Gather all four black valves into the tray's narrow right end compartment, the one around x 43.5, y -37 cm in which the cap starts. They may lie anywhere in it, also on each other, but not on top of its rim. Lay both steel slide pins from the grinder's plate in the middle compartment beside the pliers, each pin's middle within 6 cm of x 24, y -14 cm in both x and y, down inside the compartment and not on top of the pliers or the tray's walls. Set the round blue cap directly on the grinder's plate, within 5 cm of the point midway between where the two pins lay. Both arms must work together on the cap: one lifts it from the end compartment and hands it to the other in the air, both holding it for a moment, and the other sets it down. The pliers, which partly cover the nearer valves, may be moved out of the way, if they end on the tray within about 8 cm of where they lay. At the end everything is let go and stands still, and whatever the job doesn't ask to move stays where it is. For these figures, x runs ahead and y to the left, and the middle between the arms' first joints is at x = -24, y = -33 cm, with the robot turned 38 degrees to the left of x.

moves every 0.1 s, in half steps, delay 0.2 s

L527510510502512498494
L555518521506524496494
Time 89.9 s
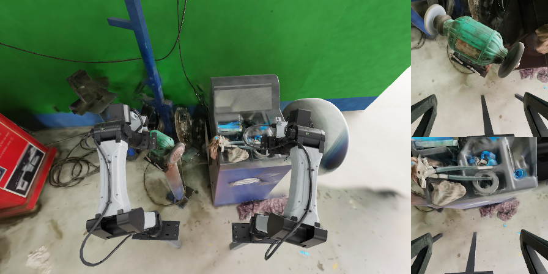C552 R570642348502588548600499498098 L433639355503587550600500493098

L566518524508528494500
L575514522508532492493
L582512523510534491493
L577512521510534491500
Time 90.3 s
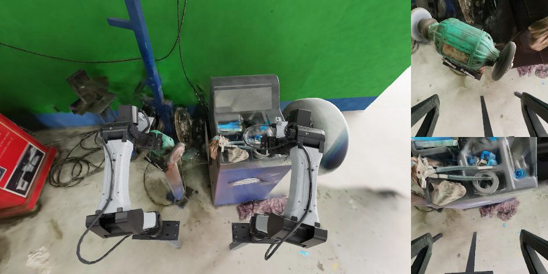C552 R570642348502588548600499498098 L440643359509587549599499484091

L579514521509534489494
L584516523509536489493
L579516521507534490500
L579520521507536490493
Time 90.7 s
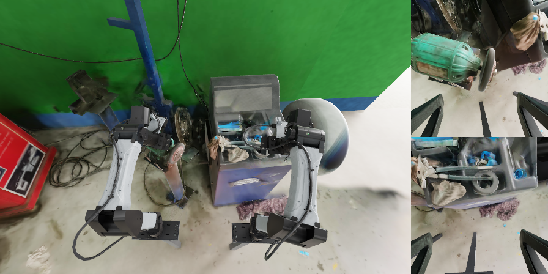C552 R570642348502588548600499498098 L450646362518584550595497470084

L584522525507538490494
L579520519505536490500
L581520519505536490493
L585520521507538490493
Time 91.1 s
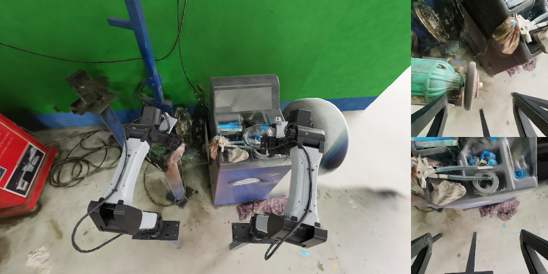C552 R570642348502588548600499498098 L464650367532581550588495452074

L581518519505536490500
L583522519505538490494
L585522521507540490494
L581520517505538490500
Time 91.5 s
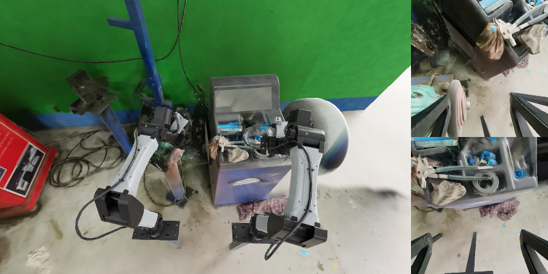C552 R570642348502588548600499498098 L475654371542578546578494438066

L581522515505538490493
L585520519507538490493
L583514517507536490500
L585512517507536490493
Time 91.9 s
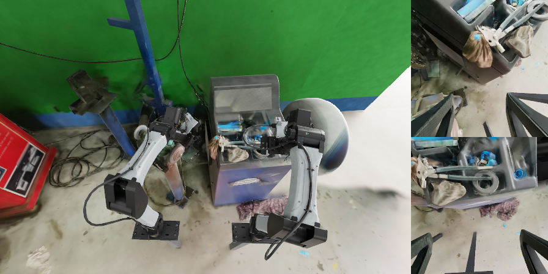C552 R570642348502588548600499498098 L485659375551576540568493427059

L588504523511536487493
L584494525513534485500
L588492527515534485494
L590492529515536485494
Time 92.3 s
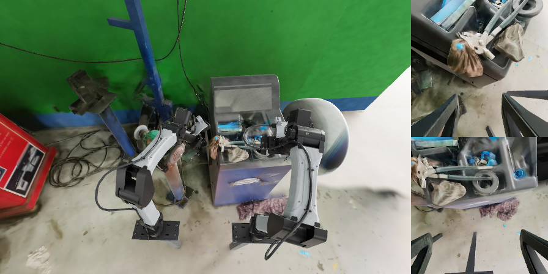C552 R570642348502588548600499498098 L498667378560574530553491416050

L588492527513534487500
L588496525513534487495
L592496527515534485495
L588494527515532485500
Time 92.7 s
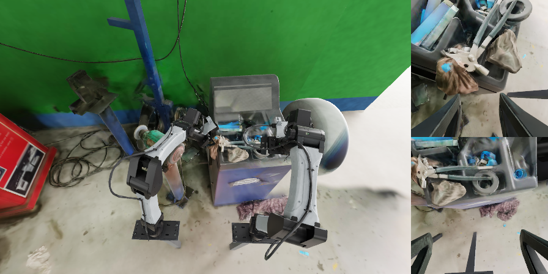C552 R570642348502588548600499498098 L509671382565572523542492410044

L590498525513530485495
L590500525513530485495
L588498525513530485500
L590502523511530485500
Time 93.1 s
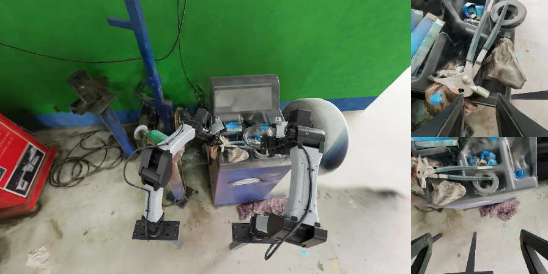C552 R570642348502588548600499498098 L522677386571569515527493404036

L590502523511528485500
L583502519509528485500
L563496510507522488500
L553492507507520490491
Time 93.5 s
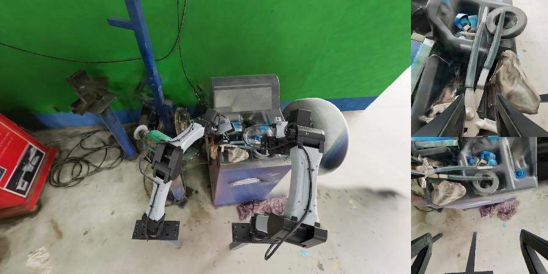C552 R570642348502588548600499498098 L533681390574566510517496402035

L549488507507518490491
L551488509509516487500
L546492505507516490500
L542492503505514490500
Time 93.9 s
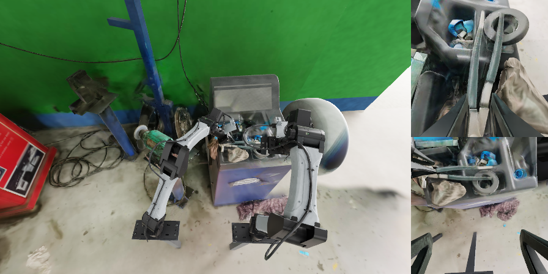C552 R570642348502588548600499498098 L540684392576565505509497400027

L538488504505512490500
L534486502504512492500
L534486500504512492500
L534488500505512490500
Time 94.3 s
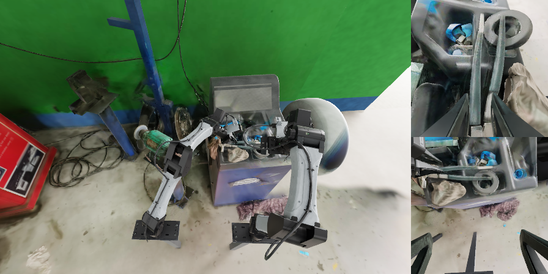C552 R570642348502588548600499498098 L545686394577564502505498400027

L530488498505512490500
L526486498504510492500
L522482499504508492500
L520482497504508492500
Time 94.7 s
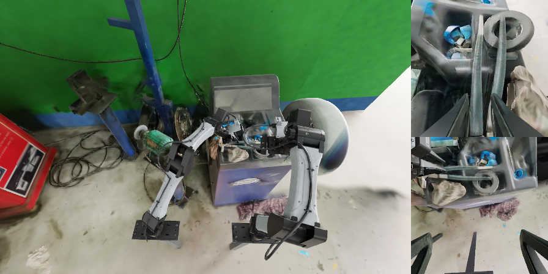C552 R570642348502588548600499498098 L547687394577564501502498400027

L518482495504508492500
L518482495504508492500
L518482495504508492500
L516486495502506494500
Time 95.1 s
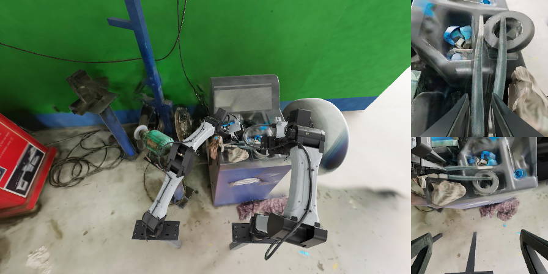C552 R570642348502588548600499498098 L547687395577564501502499400027

L510492495
L504498498
hold
hold
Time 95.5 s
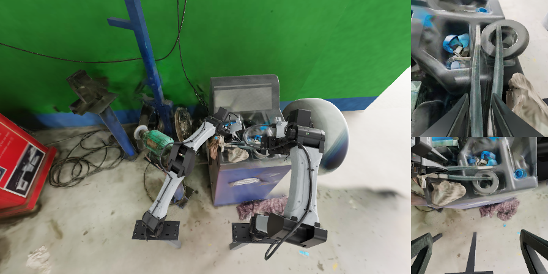C552 R570642348502588548600499498098 L550685394579561499499500400027

hold
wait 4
L512510505
L523518509
L522522507
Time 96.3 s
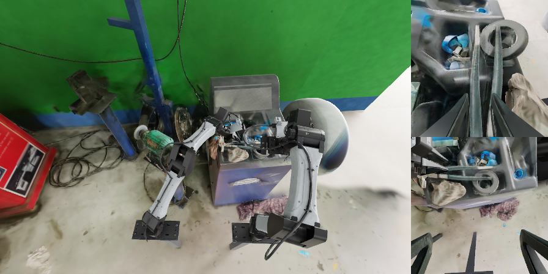C552 R570642348502588548600499498098 L550685394579561499498500400027

L520526503
L516520503
L514514505
L512512503
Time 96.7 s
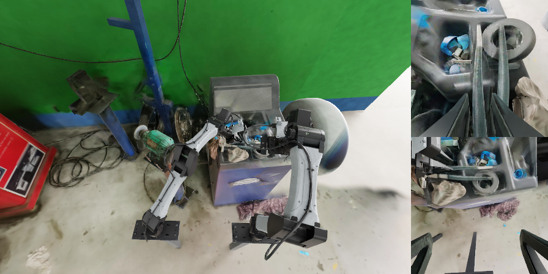C552 R570642348502588548600499498098 L553688395580560498497500400027

L510514503
L510516503
L508520506
L508518506
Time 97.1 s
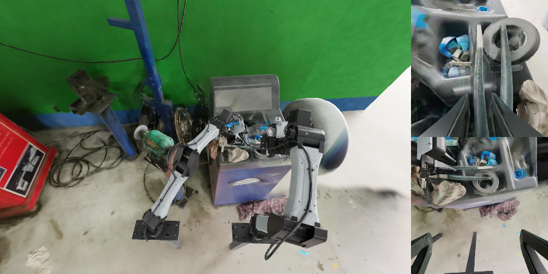C552 R570642348502588548600499498098 L555690395580560497496500400027

L506510506
L504504506
L504500508
L504500508
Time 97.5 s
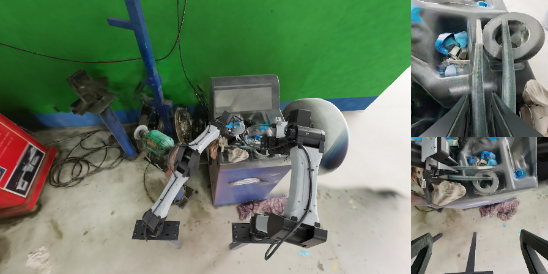C552 R570642348502588548600499498098 L556693395579561497496499400027

L502500506
L502502504
hold
hold
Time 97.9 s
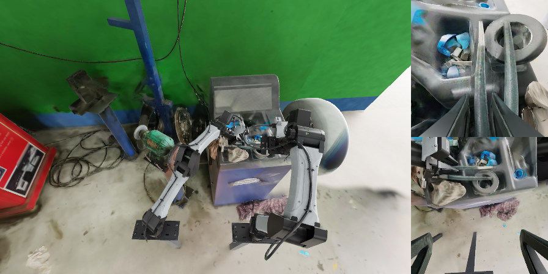C552 R570642348502588548600499498098 L556692396579561498498500400027

hold
hold
L498502500500500500492
L498502498500500500492
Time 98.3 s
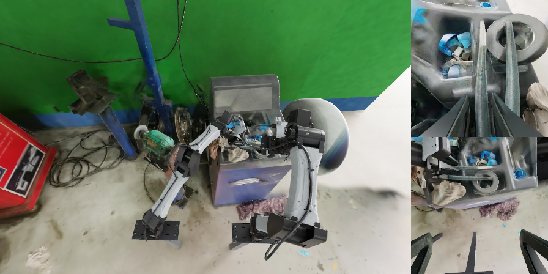C552 R570642348502588548600499498098 L557693396579561499499500400027

L498504498500500500486
L496504500500500500488
L494502500500500502489
L492502500500500502493
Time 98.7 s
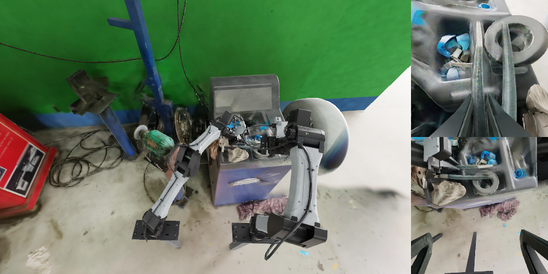C552 R570642348502588548600499498098 L557693396580560499498500400016

L494498500500500502493
L496498498500500502493
L496500498
R497512522500516504492 L496500498
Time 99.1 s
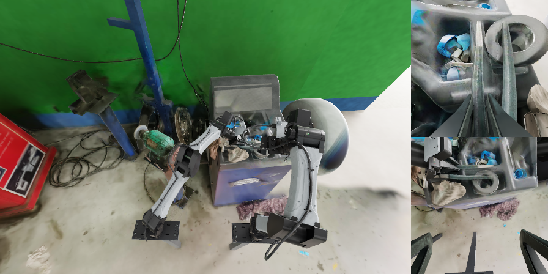C552 R570642348502588548600499498098 L557693396580560499498500400017

R495526546500532506492 L496498498
R492538563499546510487 L494476494
R494546564495556510491 L494452492
R498544562497562510487 L483434485
R500542562499564510491 L475418481
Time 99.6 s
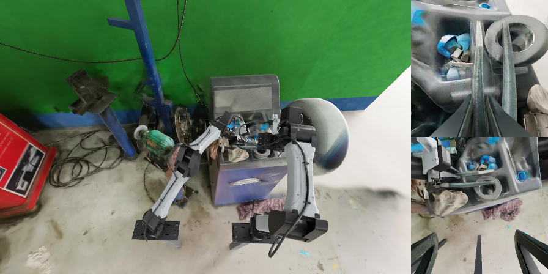C552 R568645356505588548599502488084 L557693395579561498497500400016

R502540562499564510487 L454410473502496494490
R502540562499564510490 L435400460498494494490
R505520546502548506495 L438404462492492494490
R505504546508544504491 L429410444481496491490
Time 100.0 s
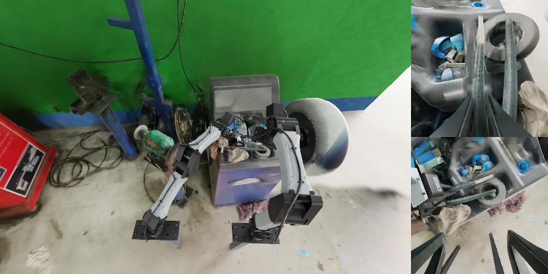C552 R566654366512590541592505461067 L556691393578563501495507400017

R500500500500500500492 L500500500500500500490
R500500500500500500500 L500500500500500500490
L520506507498504496490
L526498500500506492490
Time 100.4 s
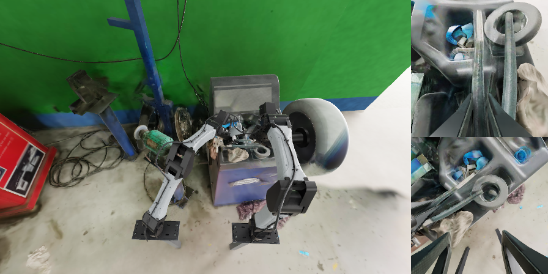C552 R566659370516592537585506448057 L548689394574567509502511401017

R500496498 L526496500500506492490
R502498498 L526492498499506490490
R500498498 L526490498499506490490
L526490498499506490490
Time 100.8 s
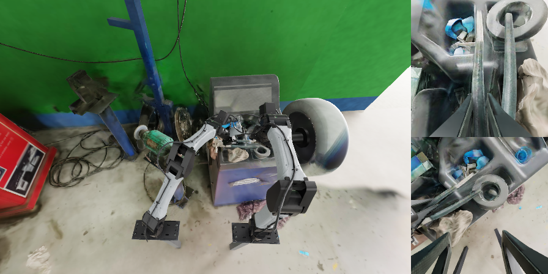C552 R566659370516592536586506449057 L547690395572569509502510401017

L526476498495508486490
L526462496493510484490
L524444497493510480490
L524430495495512476490
L522416497494512472490
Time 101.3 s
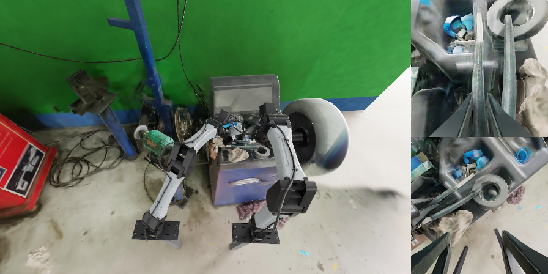C552 R566659370516592536586506449057 L548691395571570506502507400017

L518406497494510472490
L516396499494510470490
L516388499496510470490
L516400501500508472490
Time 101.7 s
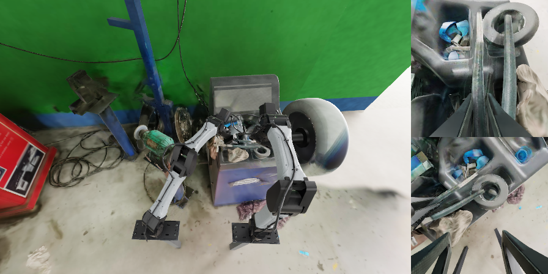C552 R566659370516592536586506449057 L549689394574568499499500400017

L510418507505504476490
L502434506505500482490
L500442506503500484490
L498444506503500486490
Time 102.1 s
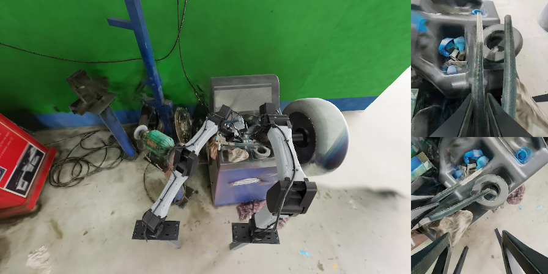C552 R566659370515592537586506449057 L552683393577563495495498400017

L496438504503500486490
L496440506505500488490
L498448506505500490490
L502458502506500492490
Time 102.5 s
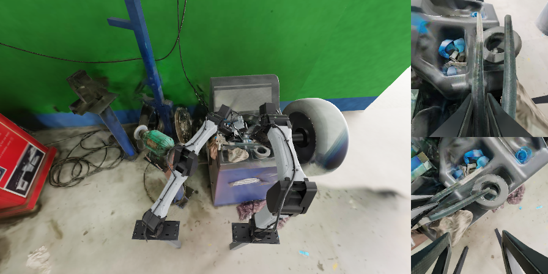C552 R566659370515592537586506449057 L552682393578562494495497400017

L504478498
L502494496
L500498496
L498496496
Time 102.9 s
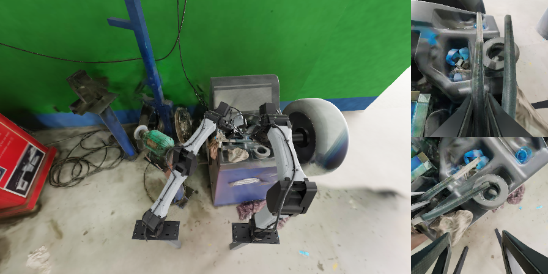C552 R566659370515592537586506449057 L551676394582558496495499400017

L500494496
L500494496
L500494496
L500494498
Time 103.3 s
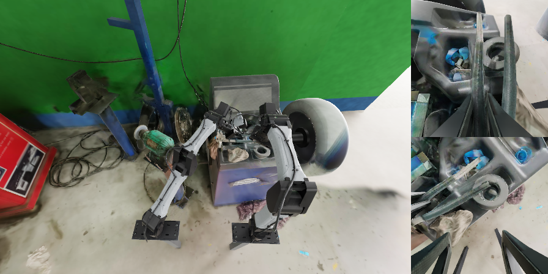C552 R566659370515592537586506449057 L551677394581558496496499400017

L500492498
L500496500
L500498500
hold
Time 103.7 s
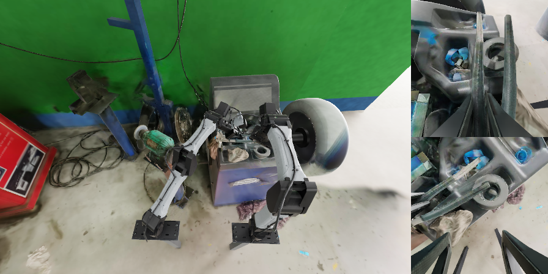C552 R566659370515592537586506449057 L551676394582558496496499400017

hold
R502500500500500500491 L477502481
R500500500500500500491 L454500463502498502490
R500500500500500500482 L451494457
R500500500500500500484 L445482459
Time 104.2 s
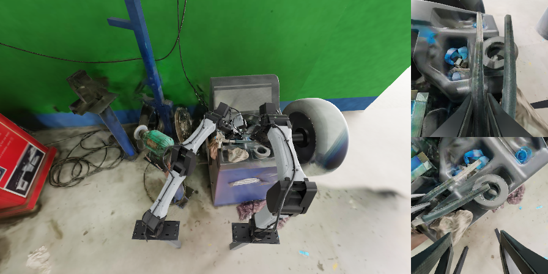C552 R566659370515592537586506449051 L550677392581558495496498400017

R500500500500500500491 L442488463506498500490
L448506469
R493506514500512502500 L448510467
R488514531500526504500 L444512463502500502490
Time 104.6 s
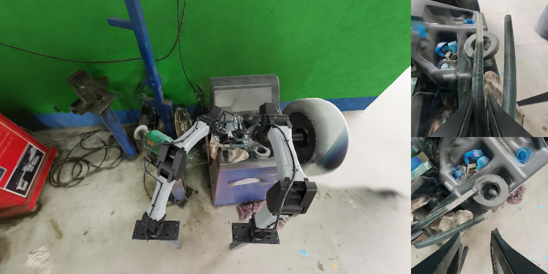C552 R566659370515592537586506449033 L541673383581559497497498400017

R488514535500528504500 L450514467
R489518547502534502500 L450506467
R489512553504540502500 L446504463504500500490
R493506549506536500500 L452510465
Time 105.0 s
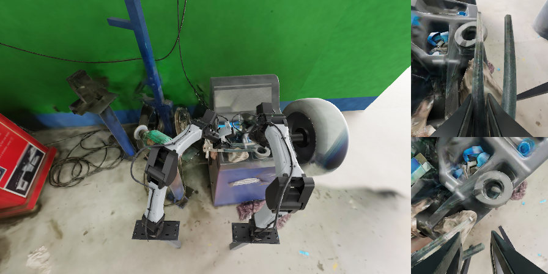C552 R564662372515593534581508442033 L533673376580560497498498400017

R491510551506538500500 L452508465502500502490
R491512555506540500500 L448512461
R491510551506536498500 L454516467
R489518549504538498500 L450514467
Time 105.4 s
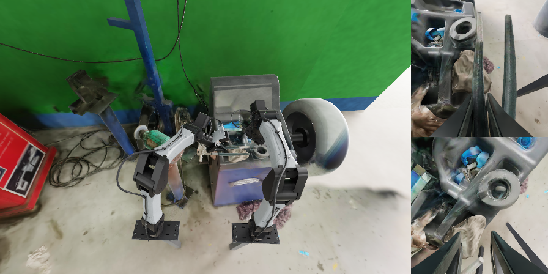C552 R562664377518593532572510431033 L525671370580560499500499400017

R487520551504540498500 L445516459500502502490
R489516547506534498500 L454520463
R483526549506538500500 L475516479
R479530553506542500500 L494520496
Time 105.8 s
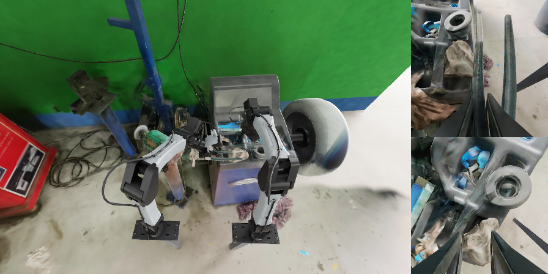C552 R559667384522594528557511419033 L515670362579561501501501400017

R470542560506546500500 L498526500494504500490
R465552558506548500500 L498528500494504500490
R465554554506546498500 L498526500494502500490
R469548548506542498500 L500526500492502500490
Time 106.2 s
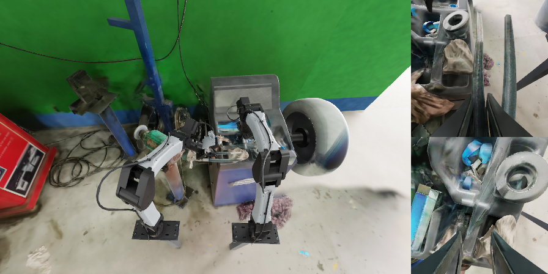C552 R554673391524594524541513410033 L513669360579561502501503400017

R474540542508536498500 L500524502494502500490
R478534537508530496500 L502518504
R482528531506524496500 L502520504
R486526529506520494500 L502518504
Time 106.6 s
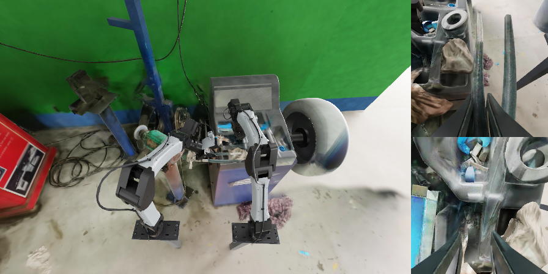C552 R549681396526595519524513404033 L513670359580560501500502400017

R489524525504516494500 L500512504
R491522523504512494500 L500506502
R491522523504510494500
R489522521504510494500
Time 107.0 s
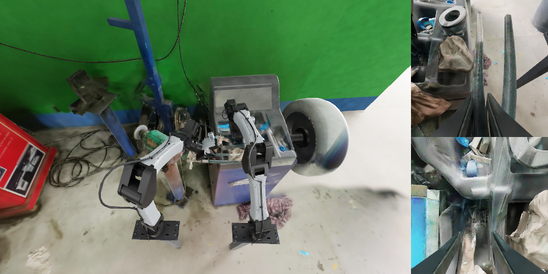C552 R546684399527595518515515402033 L513672360579561500499500400017

R489522521504510494500
R491520519502508494500
R495516516502506492500
R499512514502504492500
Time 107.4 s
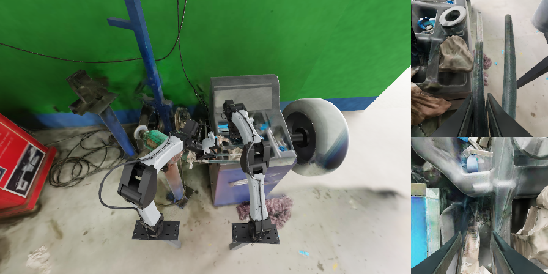C552 R545686400527595518511516402033 L513672360579561500499500400017

R499510514504502492500
R499510514504502492500
R499512510502502492500
R499510510502500494500
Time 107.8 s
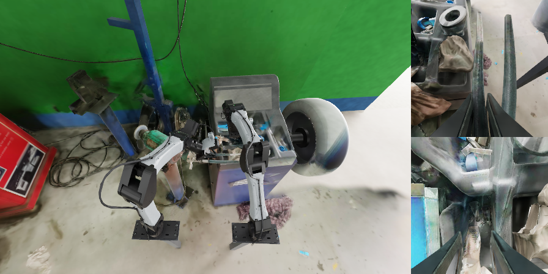C552 R544686400527595517509515402033 L513672360579561500499500400017

R500506506
R502500506
R502498506
hold
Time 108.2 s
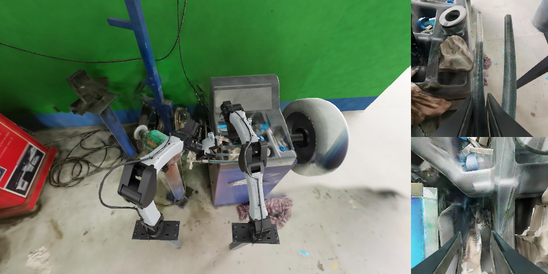C552 R544688401530594517510515402033 L513672360579561500499500400017

hold
hold
hold
hold
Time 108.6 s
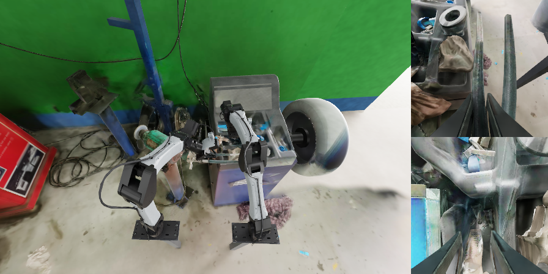C552 R544687402530594518510516402033 L513672360579561500499500400017

hold
R510508503498492504495
R520516507497484510495
R524526501493478512494
R530528492489478513500
R523518489491480513500
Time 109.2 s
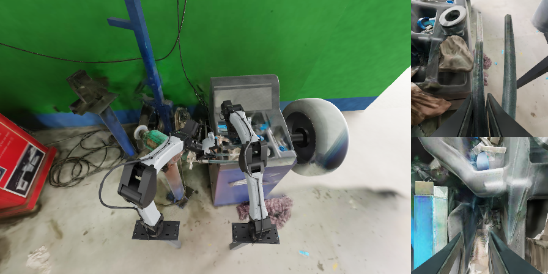C552 R544688404529593521512519403029 L513672360579561500499500400017

R511512489495482512500
R503510488497486510500
R501504486498490508500
R501498486500494506500
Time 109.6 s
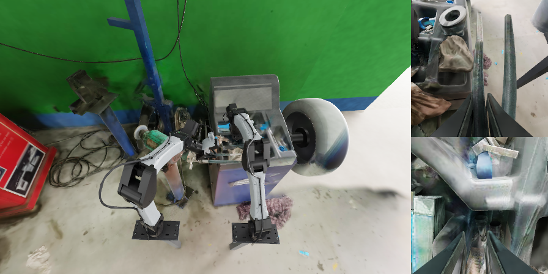C552 R548697405523595519520514403025 L513672360579561500499500400017

R503486486500496506500
R503482488502498506500
R503482490504498506500
R503488488502498506500
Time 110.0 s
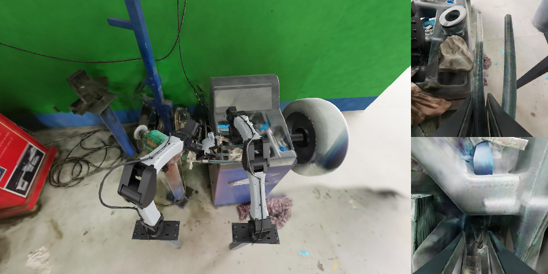C552 R548702405522596518522513403025 L513672360579561500499500400017

R503488488502498506500
R503482490502498506500
R503476488502498506500
R503472490502498506500
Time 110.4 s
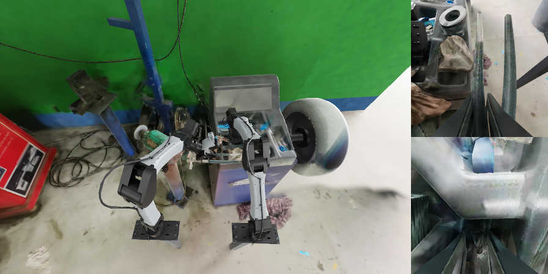C552 R548704405522596518522513403025 L513672360579561500499500400017

R503472490502498506500
R503472490502498506500
R503472490502500506500
R504474492504500506500
R504482494
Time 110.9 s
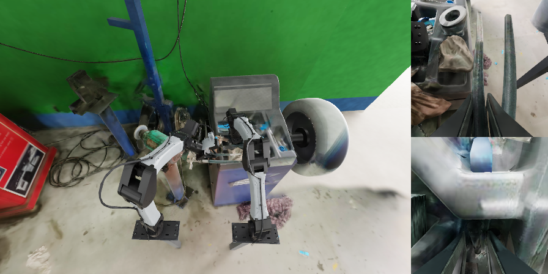C552 R548704404522596518523513403025 L513672360579561500499500400017

R502494498
hold
R498506500
R500506500
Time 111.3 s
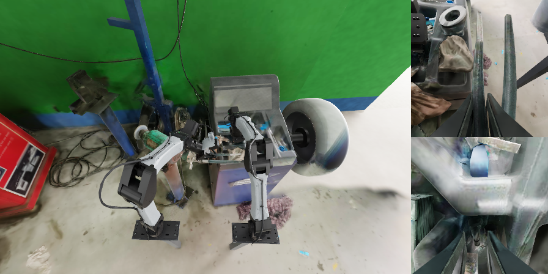C552 R549700404520596520522515404025 L513672360579561500499500400017

R500506500
R500506500
R500506500
R500506498
R500506498
R500504498
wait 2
